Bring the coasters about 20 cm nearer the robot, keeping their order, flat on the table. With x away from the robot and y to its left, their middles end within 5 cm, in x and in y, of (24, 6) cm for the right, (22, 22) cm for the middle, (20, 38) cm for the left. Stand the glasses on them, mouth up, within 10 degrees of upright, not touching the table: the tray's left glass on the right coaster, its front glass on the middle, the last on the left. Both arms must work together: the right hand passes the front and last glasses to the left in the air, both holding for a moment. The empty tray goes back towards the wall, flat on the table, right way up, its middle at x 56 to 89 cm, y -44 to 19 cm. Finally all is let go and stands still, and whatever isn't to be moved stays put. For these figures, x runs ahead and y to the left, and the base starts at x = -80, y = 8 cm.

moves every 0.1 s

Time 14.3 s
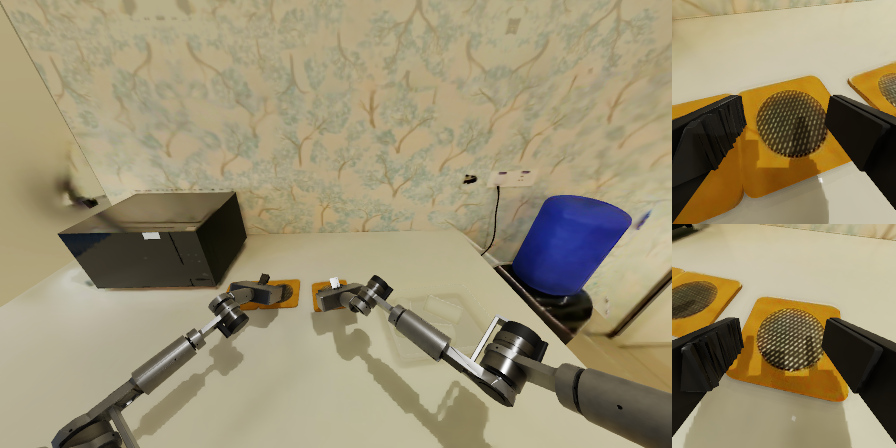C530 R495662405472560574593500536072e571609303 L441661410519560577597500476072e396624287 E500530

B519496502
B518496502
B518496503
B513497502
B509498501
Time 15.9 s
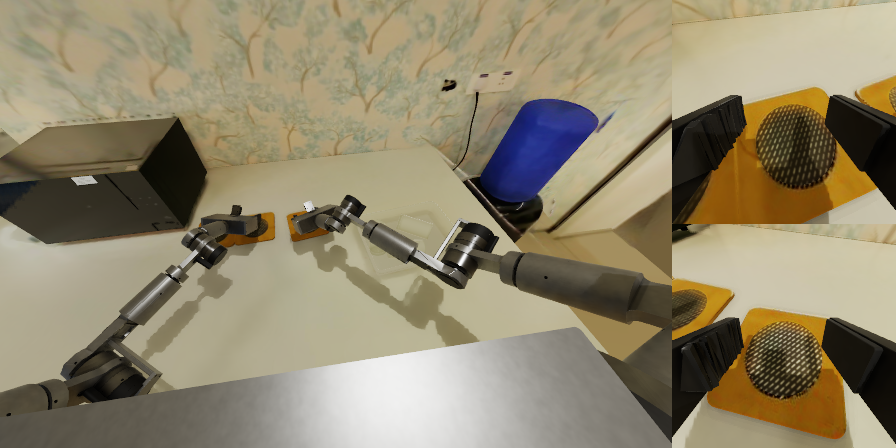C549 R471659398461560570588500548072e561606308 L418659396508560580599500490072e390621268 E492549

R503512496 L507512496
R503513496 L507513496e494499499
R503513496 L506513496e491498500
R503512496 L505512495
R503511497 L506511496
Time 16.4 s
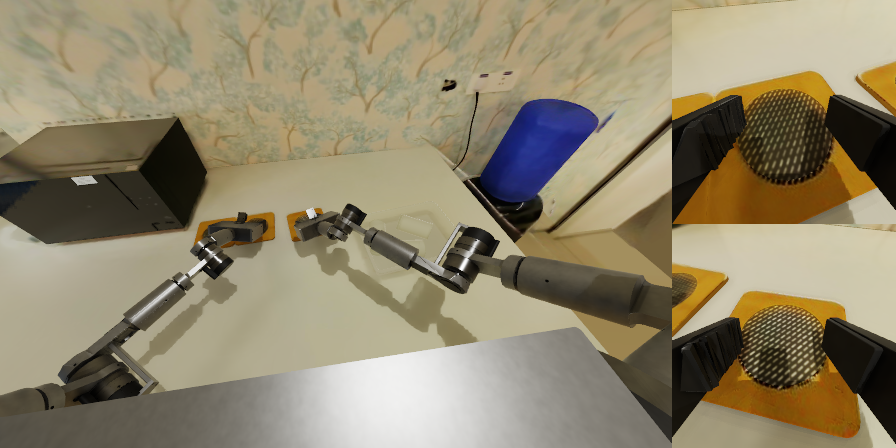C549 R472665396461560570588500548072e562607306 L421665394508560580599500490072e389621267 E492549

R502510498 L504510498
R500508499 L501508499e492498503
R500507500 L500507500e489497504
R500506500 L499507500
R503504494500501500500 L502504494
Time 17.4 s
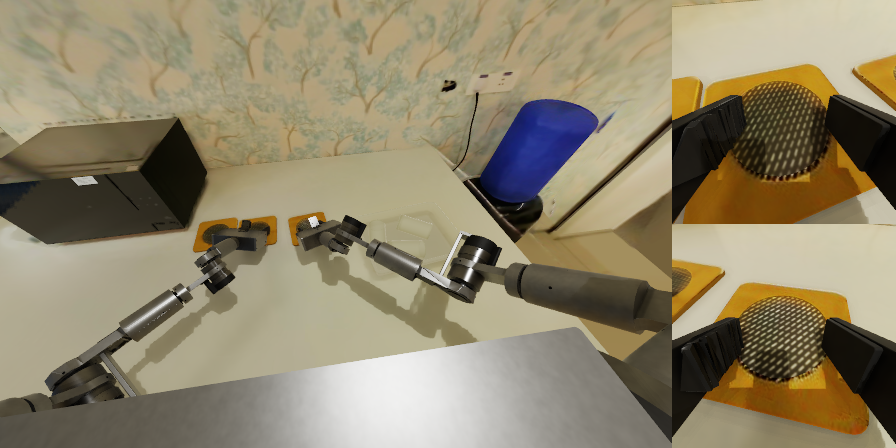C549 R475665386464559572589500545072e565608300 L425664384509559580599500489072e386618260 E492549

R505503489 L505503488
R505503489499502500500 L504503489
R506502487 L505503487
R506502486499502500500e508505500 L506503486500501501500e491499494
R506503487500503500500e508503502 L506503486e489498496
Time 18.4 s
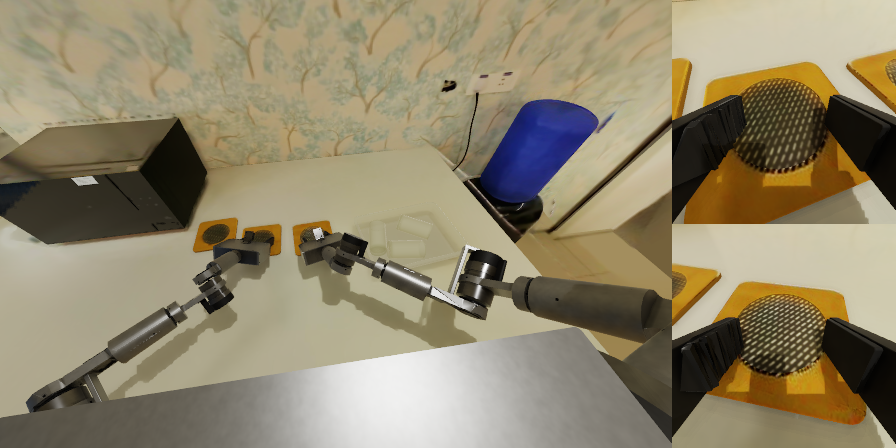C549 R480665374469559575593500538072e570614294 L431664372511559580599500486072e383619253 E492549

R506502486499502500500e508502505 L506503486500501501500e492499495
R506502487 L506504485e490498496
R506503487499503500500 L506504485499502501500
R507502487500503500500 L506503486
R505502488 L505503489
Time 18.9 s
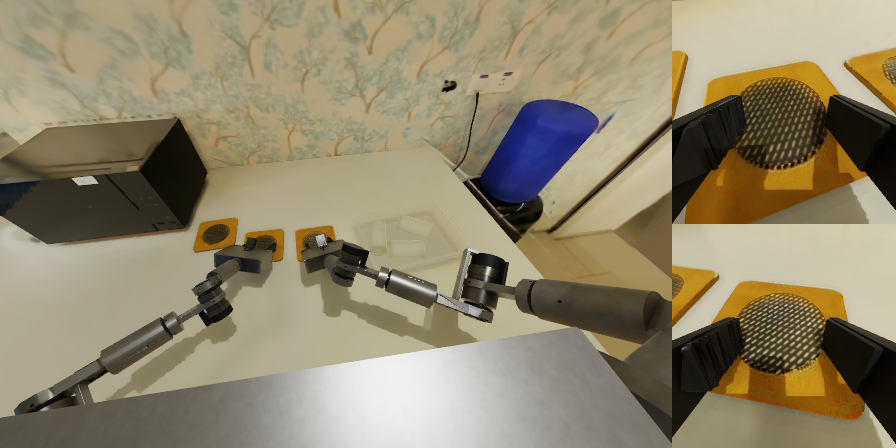C549 R483665368472559576594500534072e573615293 L435664366512559580599500485072e381619249 E492549

R505503488499502500500e504500504 L505504489
R506503487499503500500e504500506 L506503486500502500500
R505501488 L506503485e493499495
R506502487499502500500 L505503486e494499497
R507503486499503500500 L506503486
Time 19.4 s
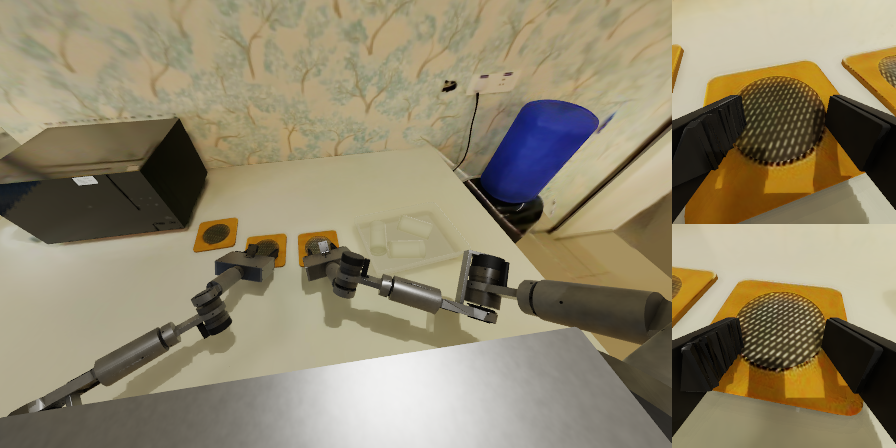C549 R486665361476559577595500530072e575616292 L438664360514558580599500483072e379619246 E492549

R506503486500503500500 L506503486499501501500
R505503488e502500504 L506504488
R504502489499502500500e503499507 L506503488
R505502488 L506503486499502500500e495499496
R506503486499502500500 L506503486e493498497
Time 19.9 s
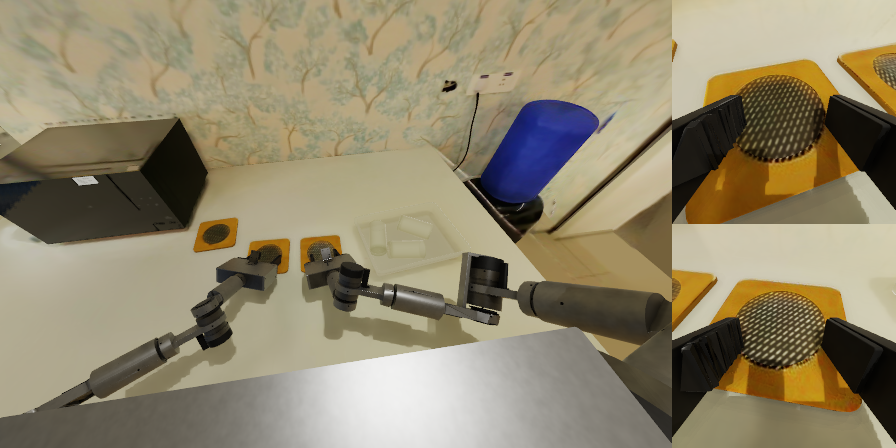C549 R489665355478559578596500526072e576617291 L441664354515559580598500481072e379619243 E492549

R507503486 L506504486
R507502486500502500500e503501501 L506504486
R506502486500503500500e501500503 L506503486500501501500
R504502489 L505503488
R505503490 L505503488e496499499
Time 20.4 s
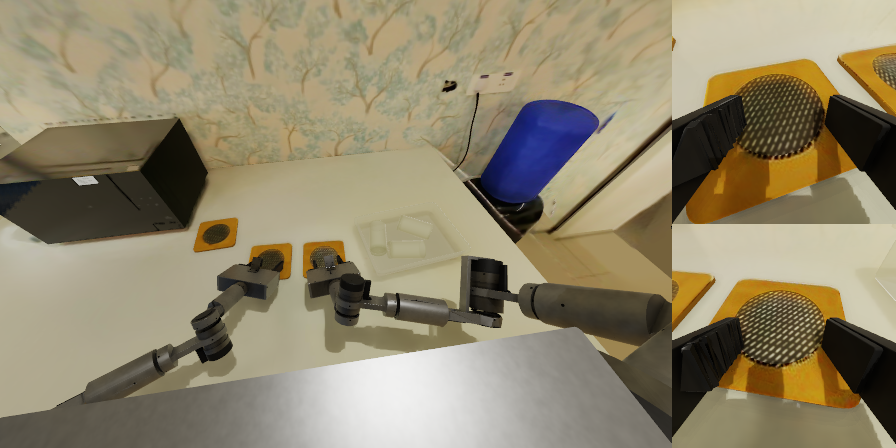C549 R492665349481559579597500523072e577618290 L444664348516558580598500481072e380619239 E492549

R506503487 L506503486e495499500
R506502486 L506503486
R507502486e506501503 L506504486
R507503486e506501505 L507503485
R506502488 L507503486
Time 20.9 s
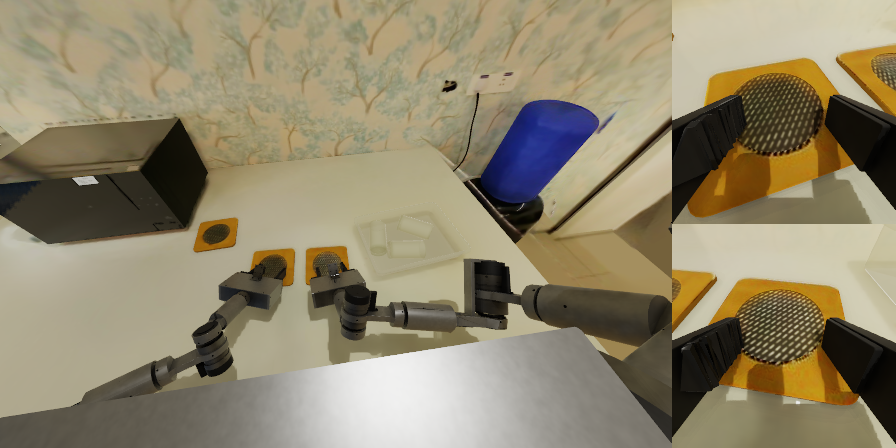C549 R495665342481559579597500523072e580618290 L447664341516558580598500481072e379619237 E492549

R505502489 L505504488e497499499
R503497494 L502498493e494499504
R501491498 L501492498
R501488499 L500490499
R500487499e498496512 L500488499
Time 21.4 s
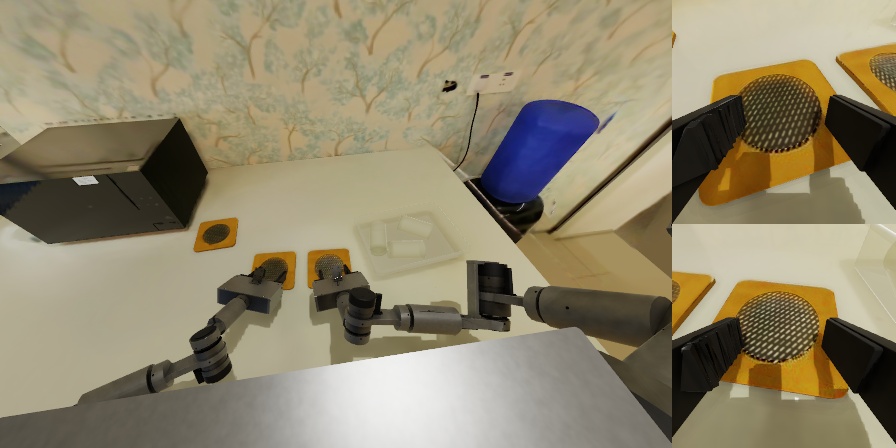C549 R497662339482560578597500522072e581619290 L448662338515560579598501481072e379619237 E492549

R500487500e498495513 L501488500
R498485501 L501489500
R499486500 L500488500e495499508
R500488500 L500489500e495499508
R500494500 L501494500
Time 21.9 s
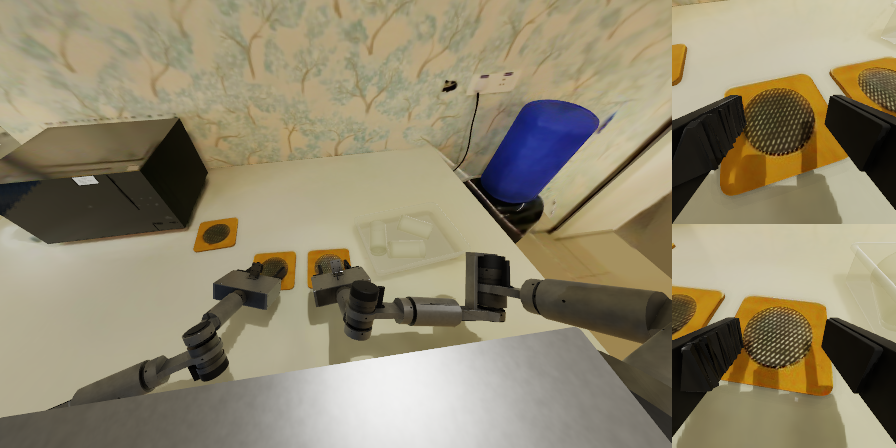C549 R497655340482560578597500523072e580617293 L448656338515559579598501481072e378619239 E492549

Re499498505
Re499498505
hold
hold
hold
L493504507e497499503
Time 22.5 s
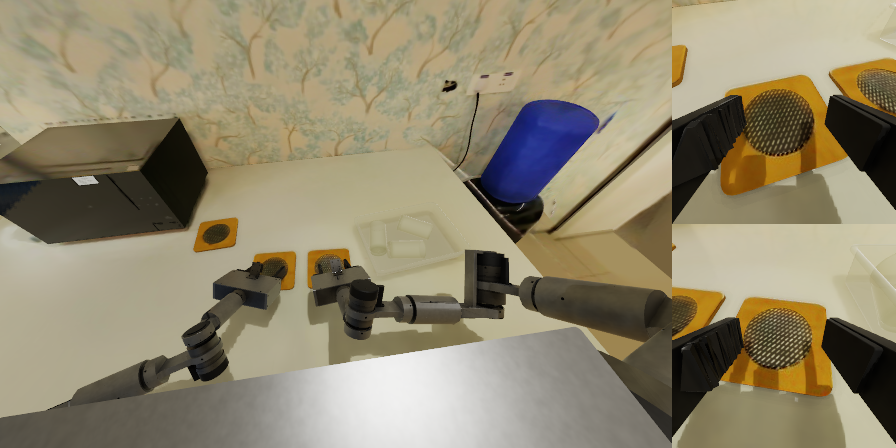C549 R497655340482560578597500523072e580617295 L448656338516559579598501480072e377618240 E492549

L473511525499497503500e493498510
L445516548499493505500e489496518
L424514565499490504500e484494523
L408508571499488502500e482492526
L405499567501487499500e482490525
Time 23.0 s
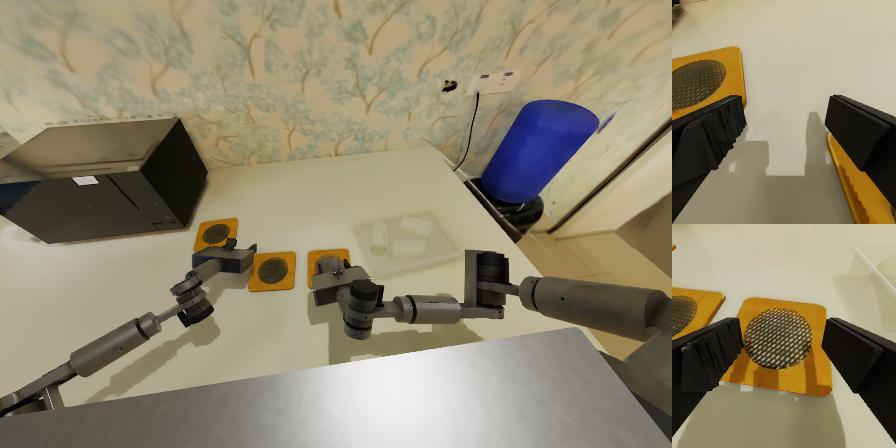C549 R497655340482560578597500523072e580617295 L413662367501561579600505495072e370615249 E492549

L408493559502486497500e484490523
L427490543501488496500e489492518
L455492526501493497500e493495511
L483496510501497499500e497498504
L496500501
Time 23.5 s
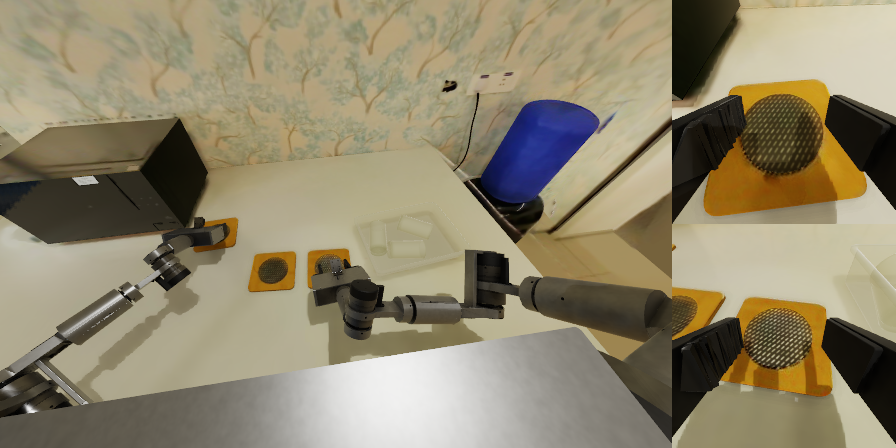C549 R497655340482560578597500523072e579617295 L386658383492560580599500510072e365612256 E492549

hold
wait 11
R501500502e500500500
R505498511499503499500e498499502
R510496523499506497500e496497504
R515493534498508496500e494496506
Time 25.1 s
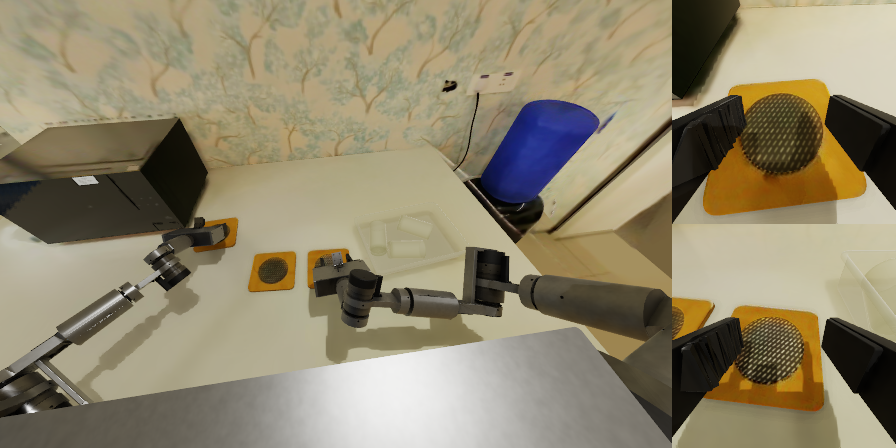C549 R500653346488562578598498517072e578616296 L386658383492560580599500510072e365612256 E492549

R521492541496510495500e493495508
R526491545495512495500e492493510
R531491546493513495500e491491511
R534493545490513495500e490490513
R536495540488512496500e490489513
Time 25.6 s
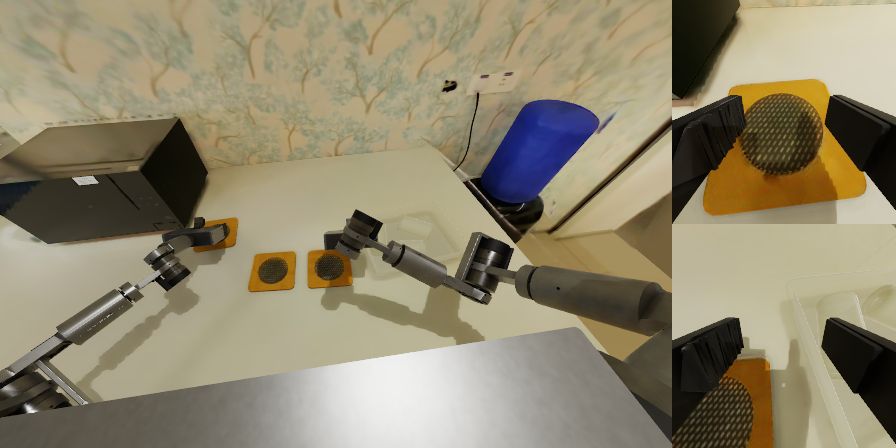C549 R516649370511572569599488496072e574611302 L386658383492560580599500510072e365612256 E492549

R536496535486511497500e490488514
R535499528484510498500e490486515
R532501521483509500500e491485516
R528502515481508502500e491484516
R522503508480505505500e492484515
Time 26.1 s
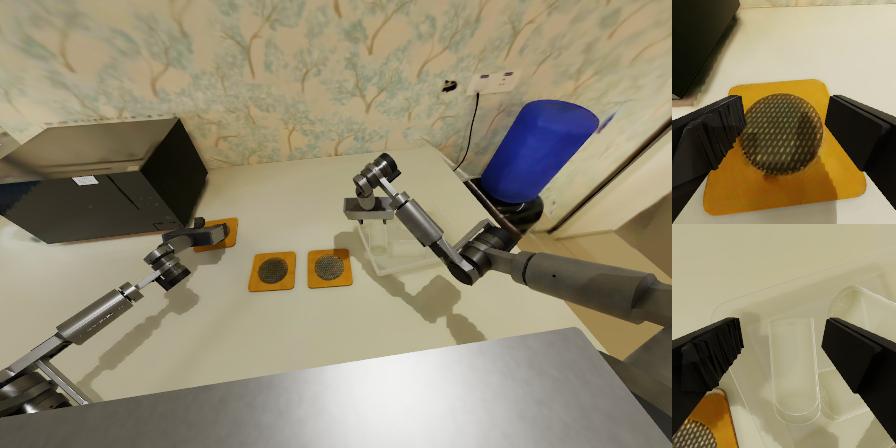C549 R533649382521590539598484485072e569604309 L386658383492560580599500510072e365612256 E492549

R515503503480503507500e493485514
R510503498482502508500e494485514
R504501495484500509500e496487512
R500501494485498508500e496487511
R497500494487498508500e496488510
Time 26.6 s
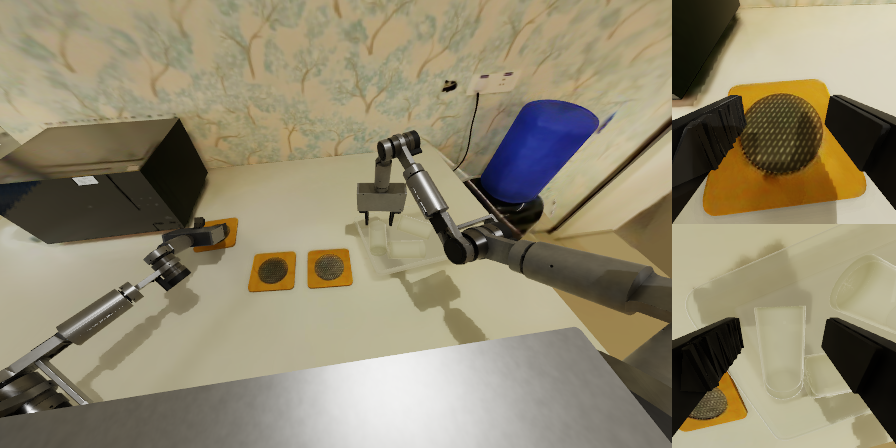C549 R537650380507599509599494489072e567596316 L386658383492560580599500510072e365612256 E492549

R496499494490499508500e497491508
R497499495493499506500e499494505
R498500497496499503500e499496504
Re499498502
hold
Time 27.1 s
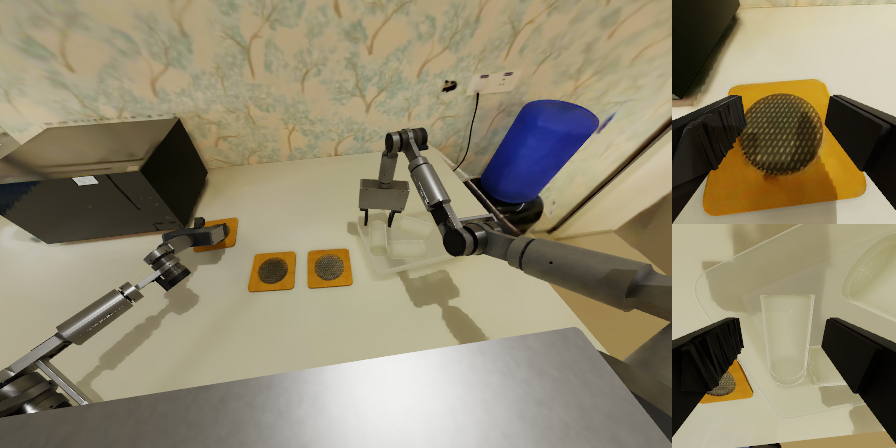C549 R536649379500600500600500491072e566594318 L386658383492560580599500510072e365612256 E492549

hold
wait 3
R502505502 L499507501
R503509503 L498514501
R504511503499499500500 L497516501
R503508502 L499510500
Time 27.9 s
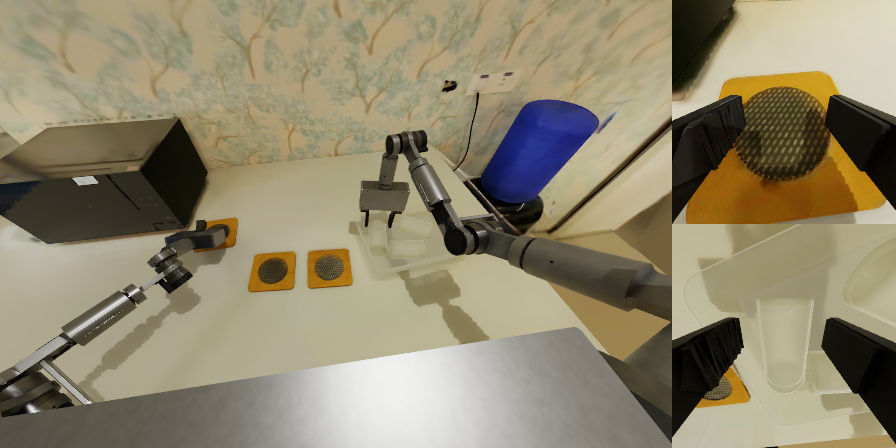C549 R537652380500600500600500492072e567593318 L385663383492560580600501510072e366613256 E492549

R502504501 L500508500
L500509500
L499508499
L500508499
R500506499 L502505494
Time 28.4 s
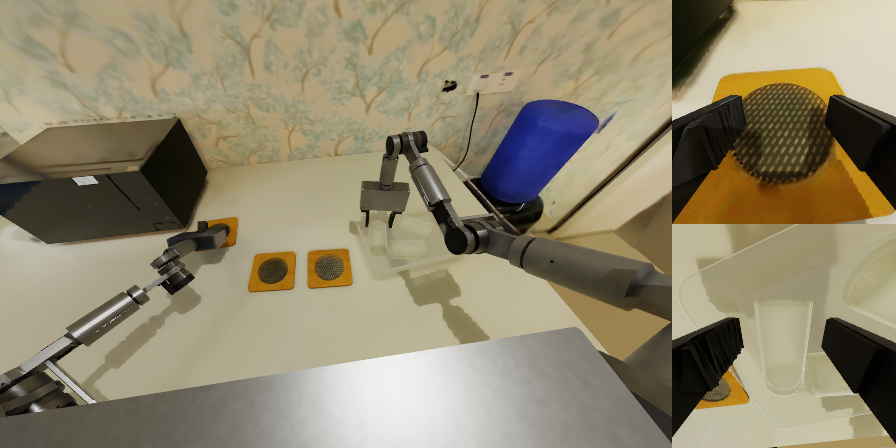C549 R537652380500600500600500492072e567594318 L385664384492559580599500510072e368613256 E492549

R500512500e507505500 L503503488
R500515499e507505500 L504503485
R502514500 L504503485499501500500
R501514499 L505503485
R500514499 L504504485
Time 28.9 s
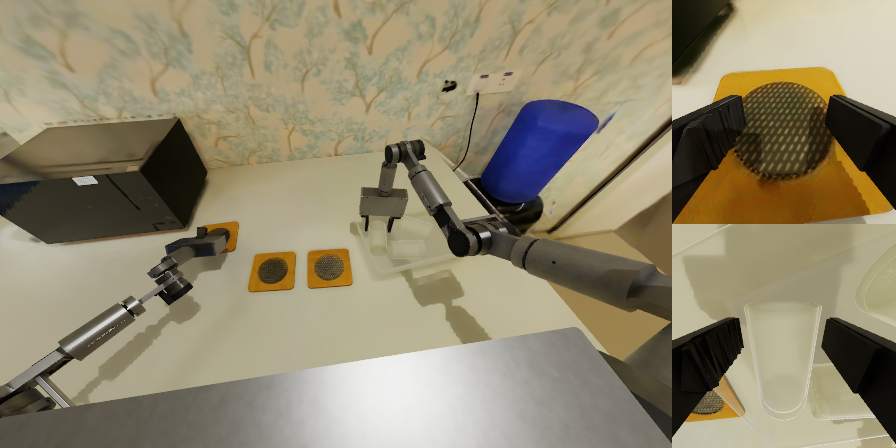C549 R537659380500600500600500492072e569595318 L388664377492559580600500510072e367615250 E492549

R500515499 L505503485500501501500
R500511499 L504503488
R500506499 L503503488
R500503500 L504503486
R500503500 L504504485
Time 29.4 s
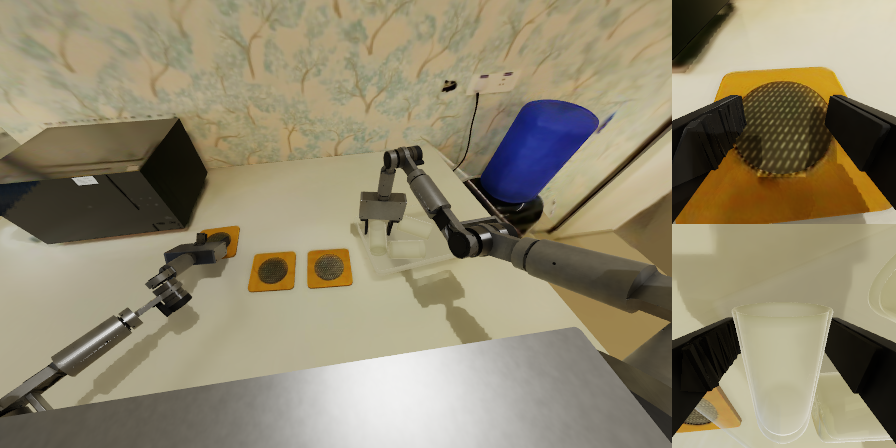C549 R537663380500600500600500492072e569596318 L390664371493558581600500509072e368616244 E492549

R500503500 L504503485
R500502499 L505503485499501500500
R500502499 L505503485
R500503500 L504503485
R500503500 L503503488
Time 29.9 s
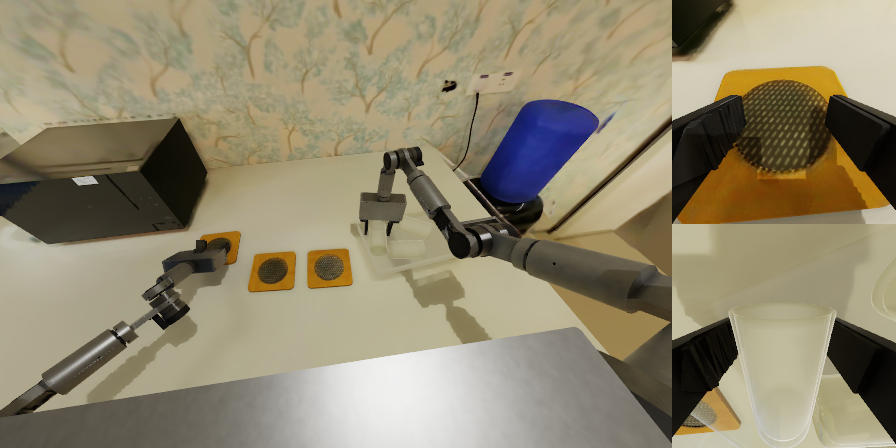C549 R537664380500600500600500492072e569596318 L392664364493559581600500508072e368616238 E492549

R500501500500500500478 L503504488499501501500
R500501500500500500478 L504503486
R500501499500500500489 L505503485
R500501499500500500489 L504503485500501500500
R500501500500500500489e505501502 L504503485
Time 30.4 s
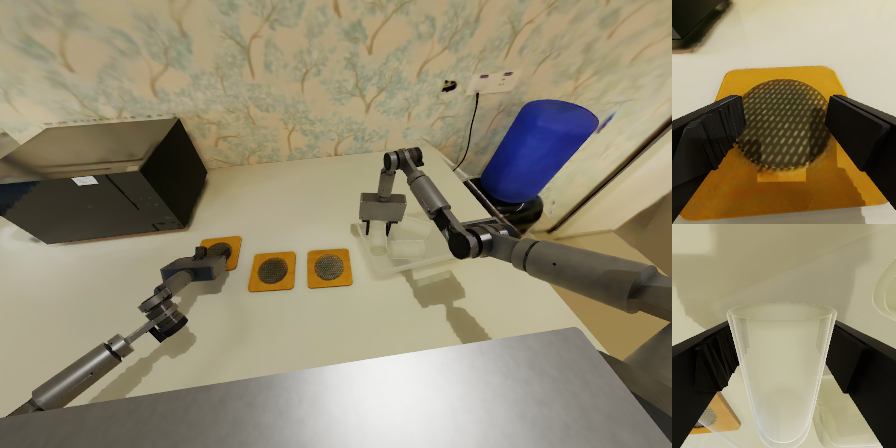C549 R537664380500600500600500492061e570596318 L395664358494558581600500507072e369616232 E492549

Re505501503 L504503485
L505503485
L503503487499501501500
R500495499 L503504488
R500489499 L504503487
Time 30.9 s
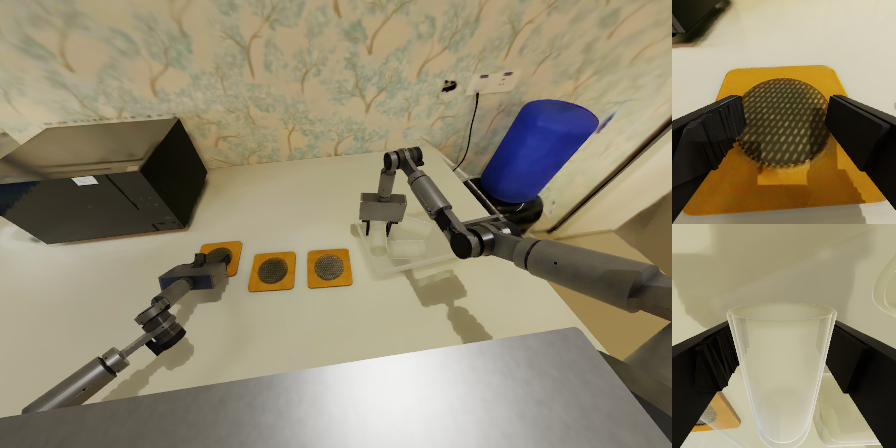C549 R537663379500600499600500492061e571596318 L397664351495558581600500507072e370616226 E492549

R499487500 L504503485
R499487501 L504503485
R500487501 L504503486499501500500
R500487500 L504504486
R499487500 L504504485
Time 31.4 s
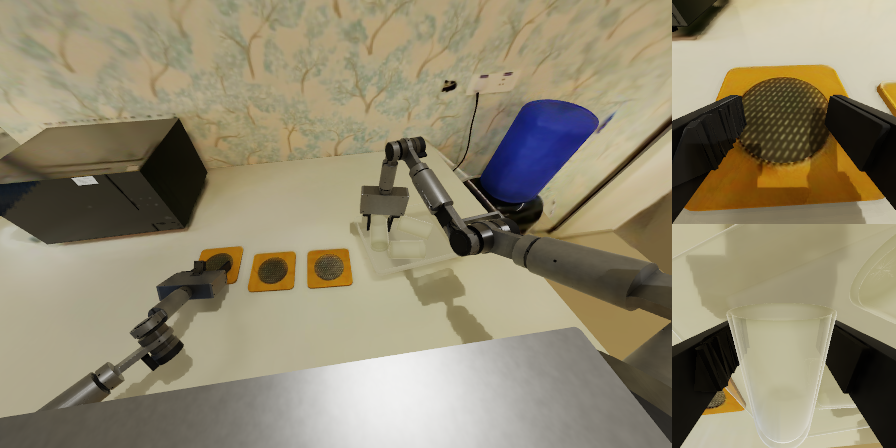C549 R537656379500600499600500492061e570595319 L399664345495558581600500506072e371615220 E492549

R499487500 L504503486
R500487501 L504503486
R500487501 L504503485e496496491
R499487500 L504503485e495495491
R499486500 L505503485
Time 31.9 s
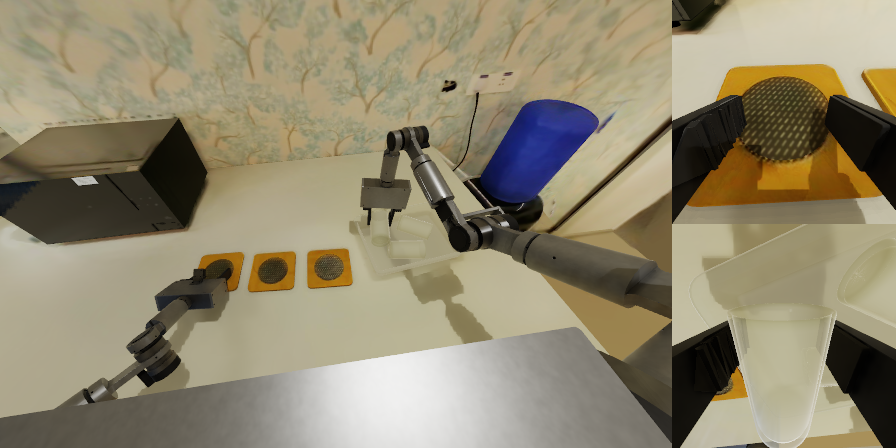C549 R537648379500600499600500492061e569593321 L402664338495558581600500506072e371614215 E492549

R500487501 L504504486
R500487501 L504503486
R499487500 L504503485
R499487500 L504503485
R500493501 L502503491e494496498
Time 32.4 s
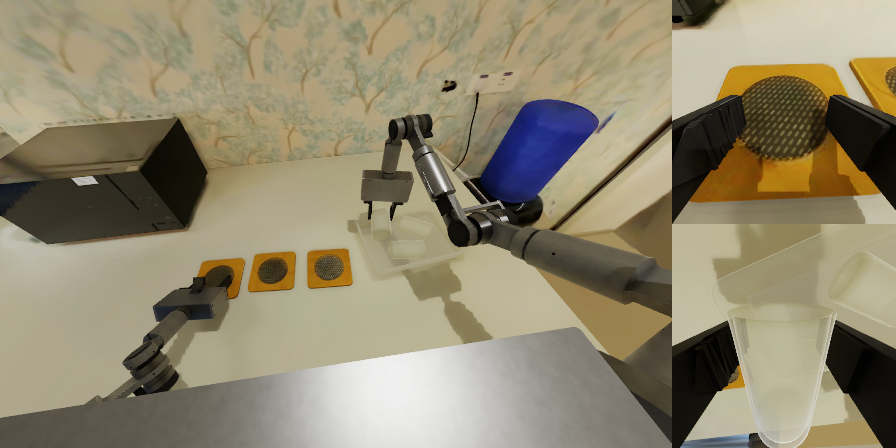C549 R537641379500600499600500492061e569591322 L404664332495558581600500506072e372612209 E492549

L500499496e490497503
L500494499
L500493499
L500493499
L500493499
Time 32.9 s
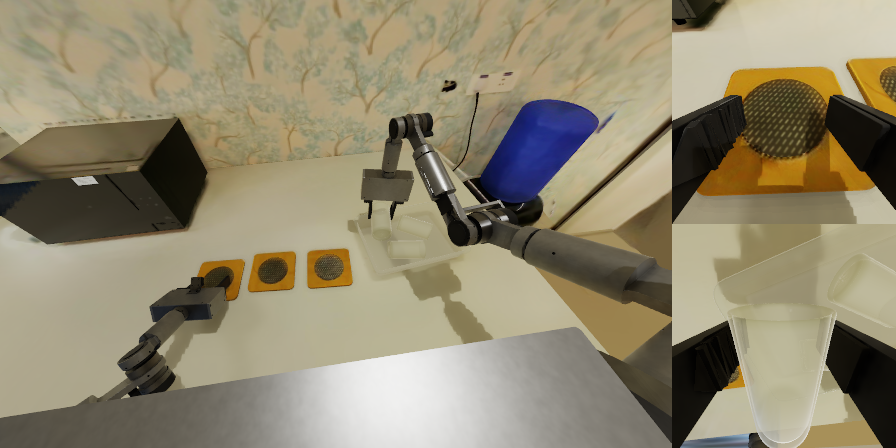C549 R537641379500600499600500492061e569591322 L404662331495559580600501506072e370611210 E492549

L500493500
L500494500
L501495499
L500496499
L500496500
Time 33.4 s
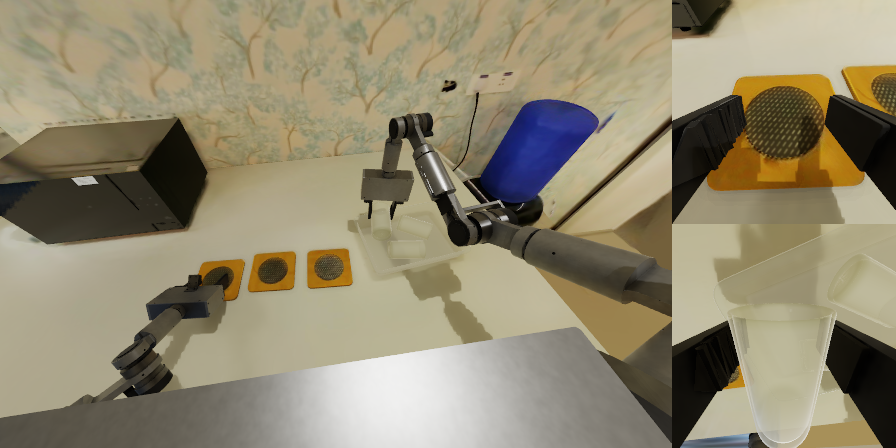C549 R537641379500600499600500492061e569591322 L404659331495559580600501506072e369611210 E492549

L500497500
L500497500
L500497499
L500497499
L500497500
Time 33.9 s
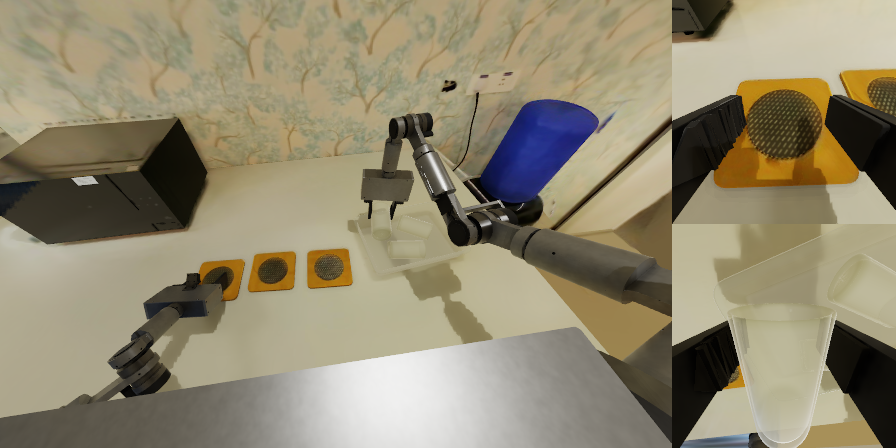C549 R537641379500600499600500492061e569591322 L404657331495560580600501506072e369611210 E492549

L500496500
L500496499
L500497500
L501497500
L501497500
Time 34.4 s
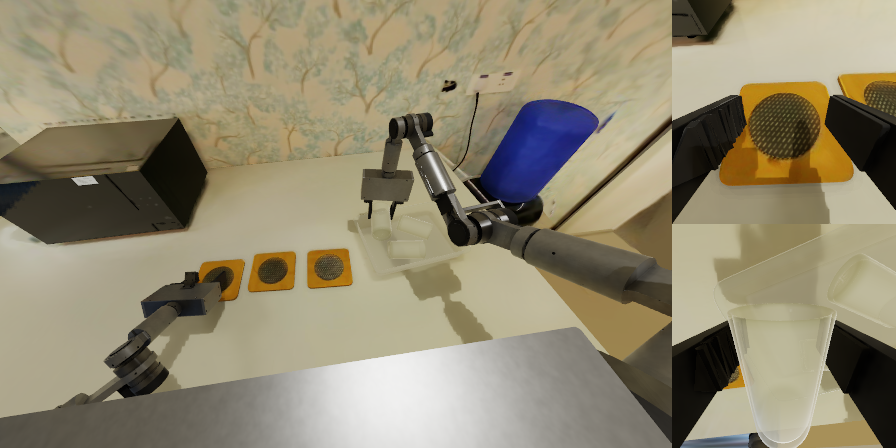C549 R537641379500600499600500492061e569591322 L404655331495560580600501506072e368611210 E492549

hold
hold
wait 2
R501502501501500499490e500501500
R505504504503502496490e501503498
R511507508507504493490e502506497
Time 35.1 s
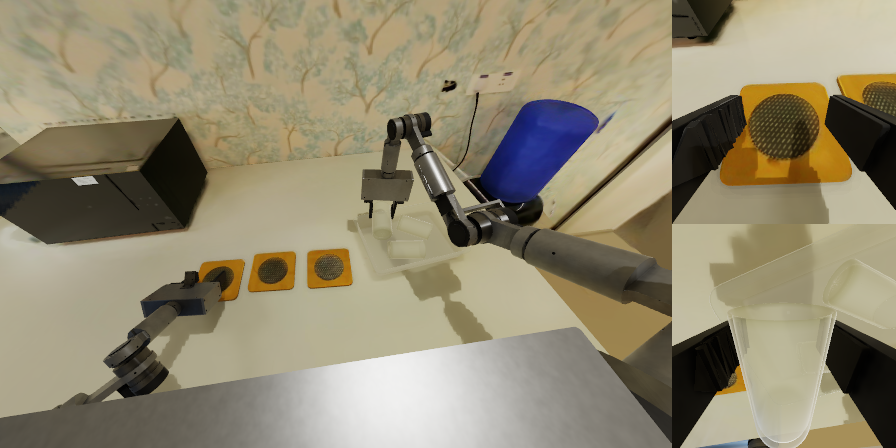C549 R539641381504600503599496490061e569592322 L404654331495560580600501506072e368611211 E492549

R516508512511505490490e503510494
R519508515514505487490e503512493
R519505518517505485490e504513491
R518501520521504485490e506515490
R514496520524502485490e508518487
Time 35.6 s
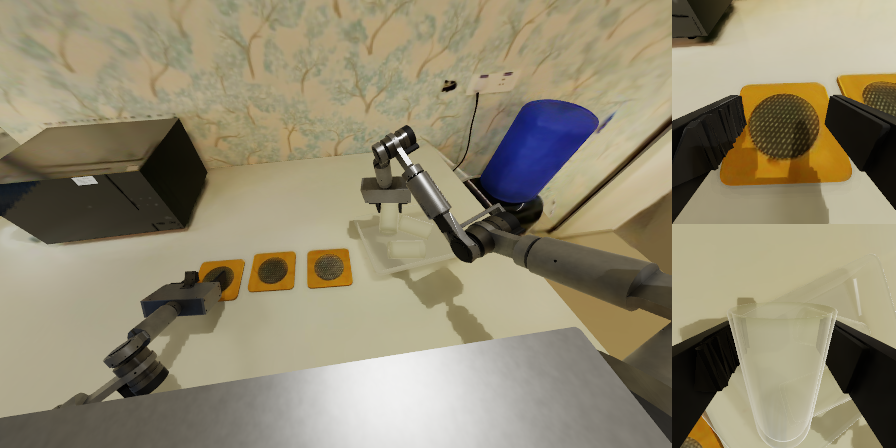C549 R548643391530589534594477476061e572598317 L404654331495560580600501506072e368611211 E492549

R507492517526500486490e508518486
R497488514528498489490e510519485
R487484510530494491490e511519484
R476482503530490493490e512519484
R465481494528487496490e513517484
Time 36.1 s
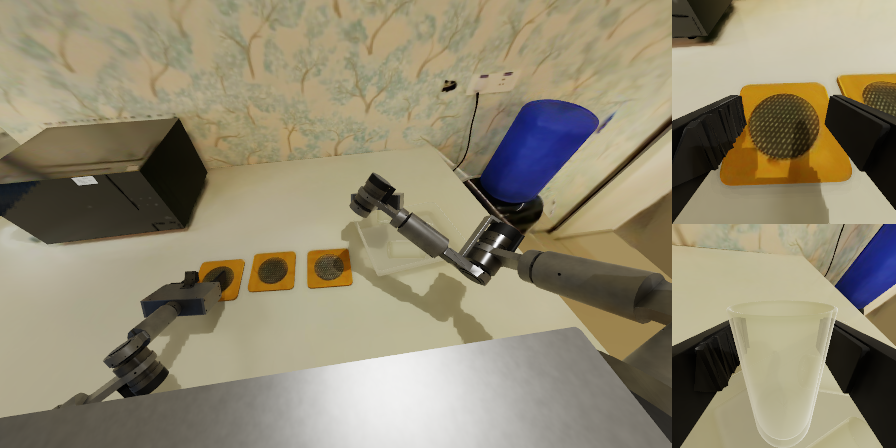C549 R542637400537551577593477470061e577611311 L404657334495560580600501505072e368614214 E492549

R455482484526483499490e513516484
R450486474524481502490e514515484
R445489463521479504490e513514484
R443493455517477505490e512512485
R445496448514477506490e512511486
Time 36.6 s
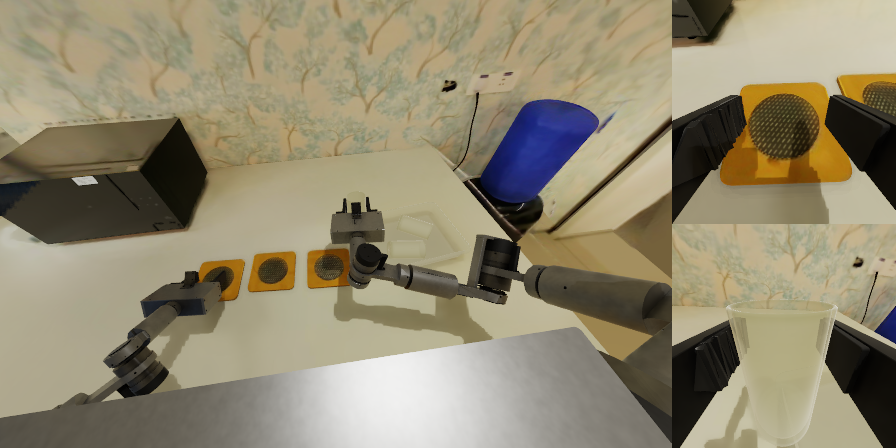C549 R514629383500515599600491501061e584618303 L404657334495560580600501505072e368614214 E492549

R451499444511478506490e511509487
R457501445508479506490e510508489
R466504449505482505490e509506491
R473503456503485504490e506505493
R481503466502489503490e505503495
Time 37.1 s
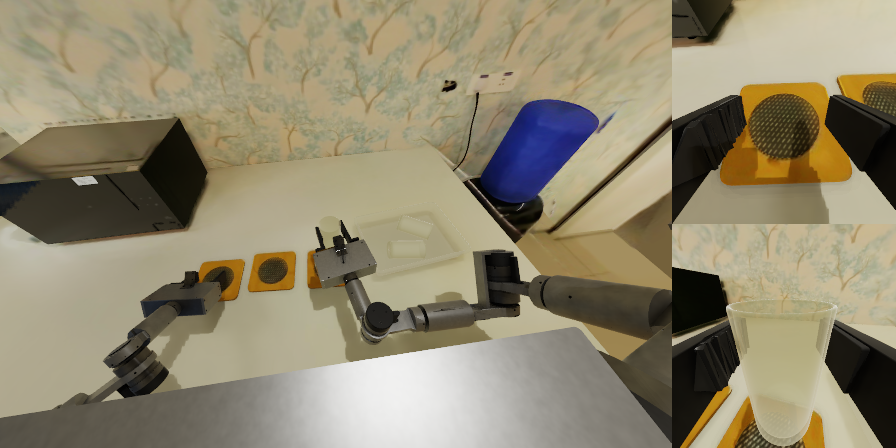C549 R494630357467502594594499533061e588621298 L404657334495560580600501505072e368614214 E492549

R490502480501494502490e502502497
R497502493e501501499
hold
hold
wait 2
R500506500
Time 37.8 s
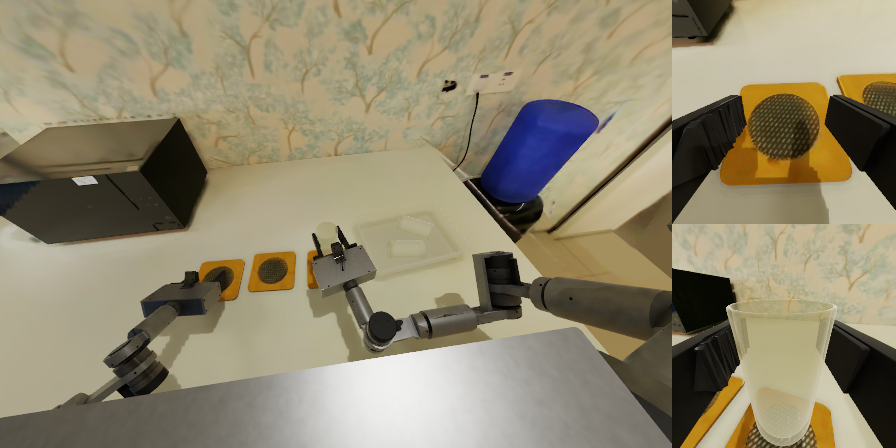C549 R492630353463501593593500537061e589622297 L404657334495560580600501505072e368614214 E492549

R500512500
R500515500e502507482
R500515500e503508478
R502516499
R501515500
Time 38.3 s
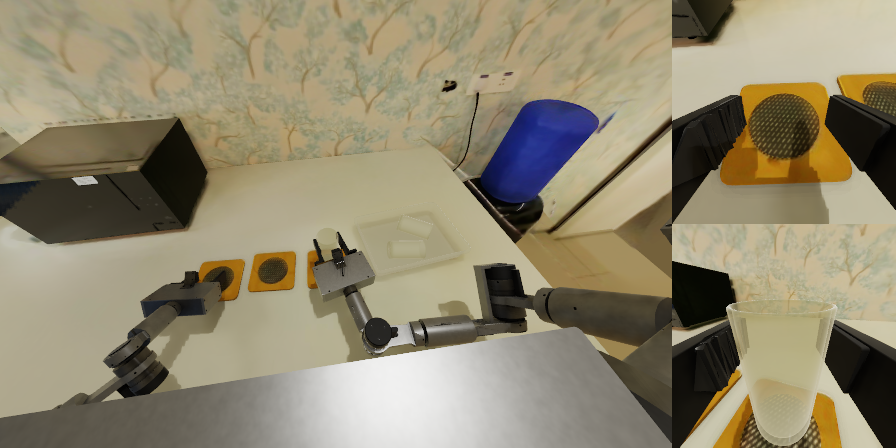C549 R493638354464501593593500536061e589624291 L404657334495560580600501505072e368614214 E492549

R501515500
R500515499e500505482
R500515499e500505480
R502516499
R500511499
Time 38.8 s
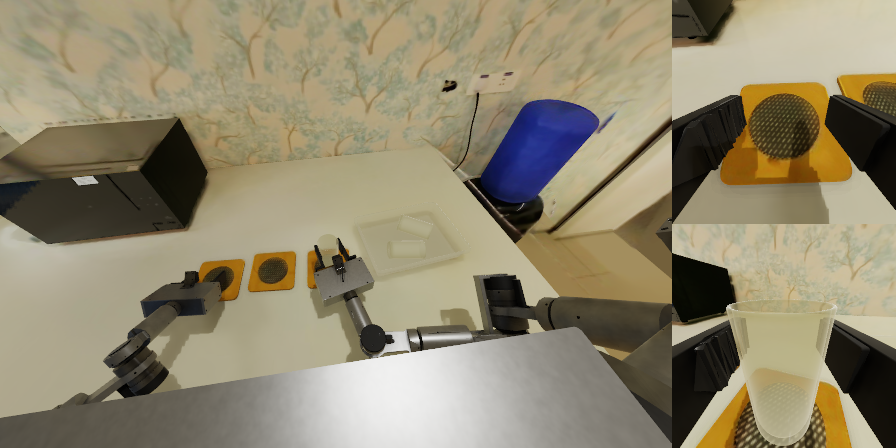C549 R493645353464501593593500536061e589625286 L404657334495560580600501505072e368614214 E492549

R500508500
R500507500e499502489
R500507500e500503487
R501505499500500500514
R500502499500500500512
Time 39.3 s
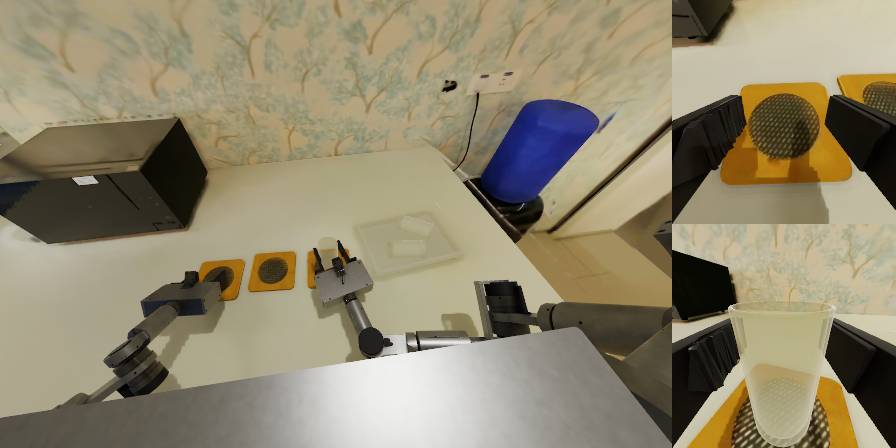C549 R492647353463500593593500537069e588626283 L404657334495560580600501505072e368614214 E492549

R500501500500500500506
hold
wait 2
R501495499
R501489498
R501488498
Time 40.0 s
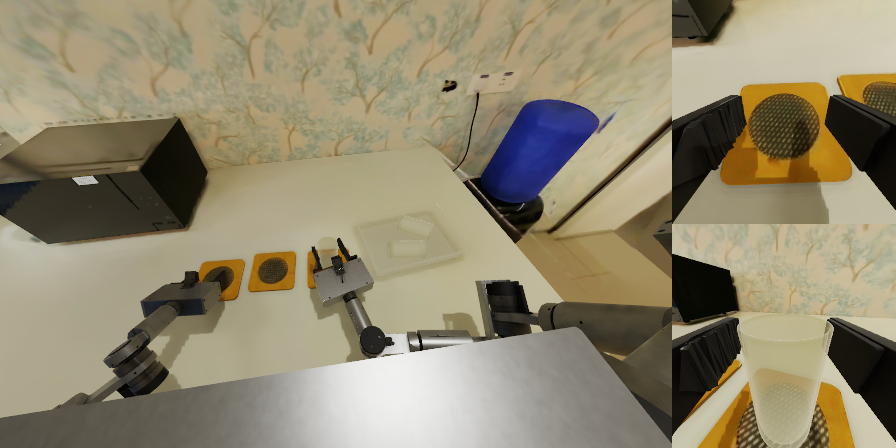C549 R492644353463500593593500537073e589626283 L404657334495560580600501505072e368614214 E492549

R501488498
R502487498
R501492498
R501492499
R501489498
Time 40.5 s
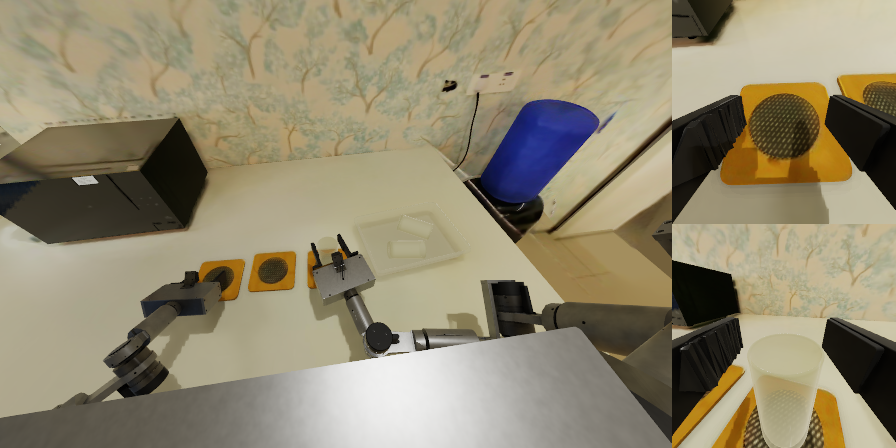C549 R492638352462500593593500538073e591626283 L404657334495560580600501505072e368614214 E492549

R501488498
R501487498
R501487498
R501492499
R501498500
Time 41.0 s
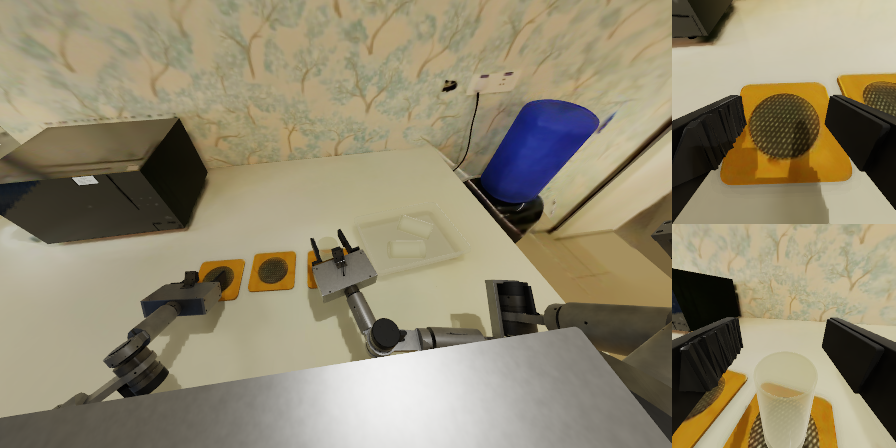C549 R493632351462500593593500538073e592626282 L404657334495560580600501505072e368614214 E492549

hold
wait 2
R503500503499502500500e499500500
R511499514497506502500e497500501
R522497528494511505500e495499503
R534497539492516507500e492498505
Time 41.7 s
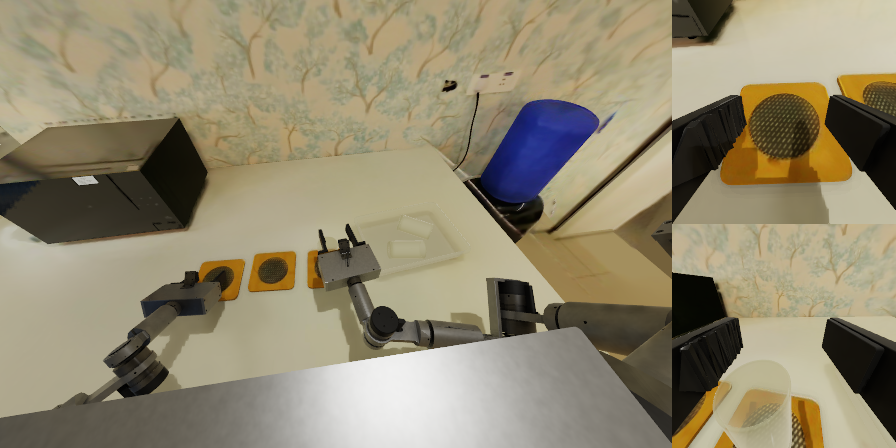C549 R500631359475505597597506525073e590626283 L404657334495560580600501505072e368614214 E492549

R545498546490521510500e490497507
R554501547488525512500e487496509
R561505545485528513500e485495510
R565510538483529515500e485494511
R565515529481530518500e485493512
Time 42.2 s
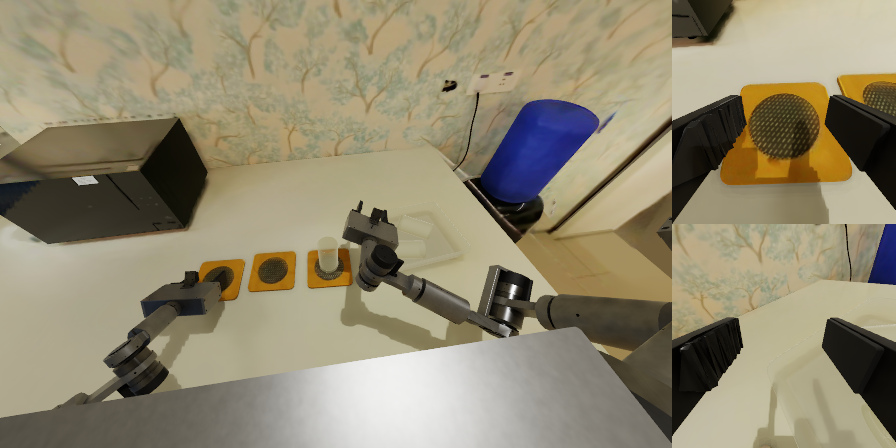C549 R533634381520531593591530471073e584623288 L404657334495560580600501505072e368614214 E492549

R561520518479530519500e484492514
R554523506478529520500e485491514
R544524495478528522500e486490514
R533524486477526523500e486490514
R521521480477523523500e487489515
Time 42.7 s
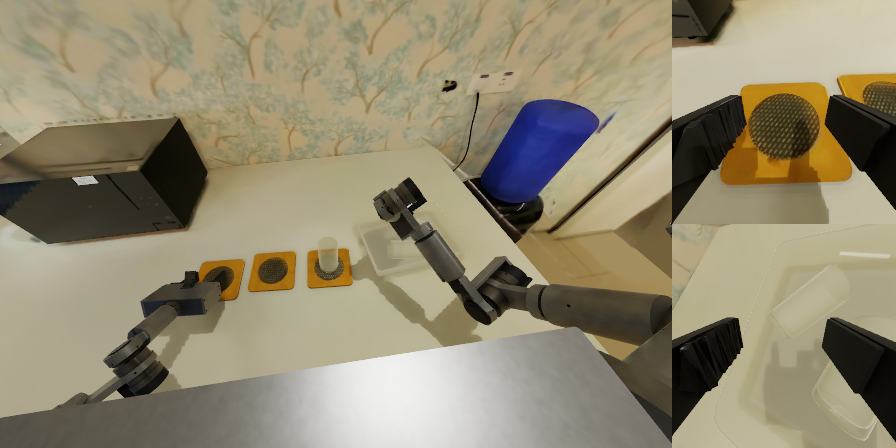C549 R557647379538576553546533418073e576618296 L404657334495560580600501505072e368614214 E492549

R509516476477521523500e488489515
R500511474478518522500e488489514
R493505475481515521500e490490512
R490500478483512519500e492491510
R489497481486509517500e494492509
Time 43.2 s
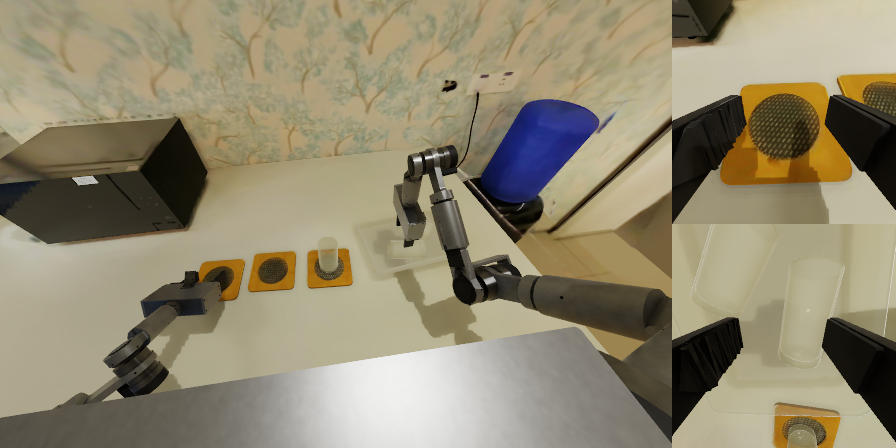C549 R555650366513599511511510401073e571612302 L404657334495560580600501505072e368614214 E492549

R489496484488507514500e495494507
R491496489492505510500e497495506
R494497494495503506500e498497503
R499499499e499499501
R500500500
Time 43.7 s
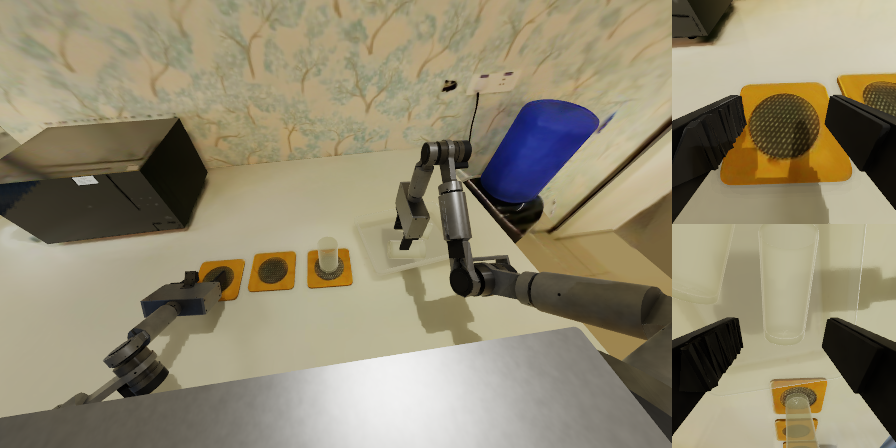C549 R552649362500600500503500400073e569611304 L404657334495560580600501505072e368614214 E492549

hold
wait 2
R500507499
R501513499500502500500
R502515498
R501515498500502500500e513507497
